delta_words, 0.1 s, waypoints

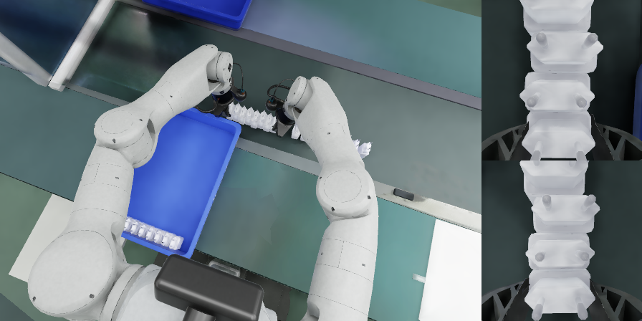R 122 897 391, -23 97 11, 32 -3 95, 38. L -38 902 444, 15 99 -5, -31 0 -95, 38. Camera 934, 0 96 27, 100 0 0

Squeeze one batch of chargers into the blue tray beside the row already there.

R left 5 up 6 near 1 tipleft 1 close 15 L right 15 up 6 near 4 cw 1 tipright 1 close 15
